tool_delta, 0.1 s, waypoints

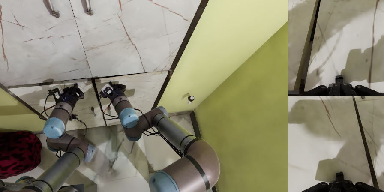R -76 1002 453, -34 55 77, -92 0 -40, 0. L -254 993 431, 8 50 86, -100 2 8, 0. Camera 1999, 10 93 36, 99 -10 0

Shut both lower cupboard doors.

R495499505500501500500 L497500503500500500501
